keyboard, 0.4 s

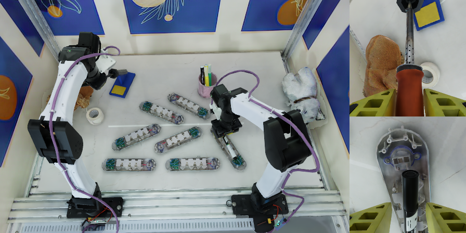R 183 904 436, 2 100 -4, 94 0 34, 34. L -320 729 585, -19 90 39, 77 38 -52, 25. Camera 956, -2 86 50, 100 2 0

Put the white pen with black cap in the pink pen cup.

R> d1 f6 s2 k1 x9 L> d8 f21 w28 k2 e1 x25
